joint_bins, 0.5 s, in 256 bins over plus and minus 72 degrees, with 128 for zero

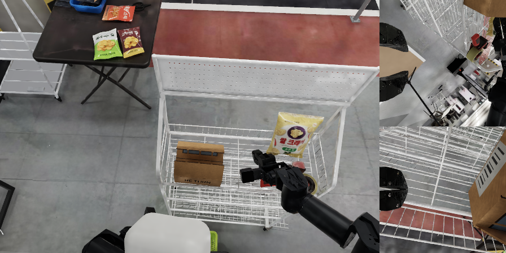R joints -48 -71 75 -110 13 27 21, 532 -317 78, 65 16 -74, 72 18 67, 0. L joints 32 18 -13 -141 15 59 -49, 167 -57 111, 8 -93 -36, -71 -31 63, 40. Camera 60 -40 1218, 47 1 -88, 2 -100 0

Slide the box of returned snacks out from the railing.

157 118 136 99 143 145 74 0 124 149 110 119 88 104 155 0
